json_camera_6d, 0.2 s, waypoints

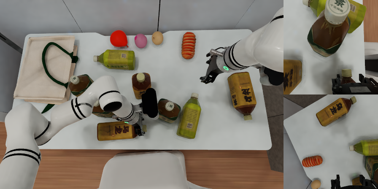R 213 -78 597, -3 4 100, -38 93 -5, 53. L 1 129 755, 26 39 89, 7 91 -42, 53. Camera 848, -4 -25 -97
{"right": {"position": [0.213, -0.078, 0.597], "rotation": [0.926, 0.377, 0.018, -0.376, 0.925, -0.047], "gripper": 0.053}, "left": {"position": [0.001, 0.129, 0.755], "rotation": [0.965, -0.164, -0.207, 0.065, 0.907, -0.416], "gripper": 0.053}}

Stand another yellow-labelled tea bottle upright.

{"right": {"position": [0.213, -0.078, 0.598], "rotation": [0.925, 0.378, 0.017, -0.377, 0.925, -0.047], "gripper": 0.054}, "left": {"position": [0.007, 0.140, 0.778], "rotation": [0.965, -0.165, -0.204, 0.066, 0.905, -0.419], "gripper": 0.054}}
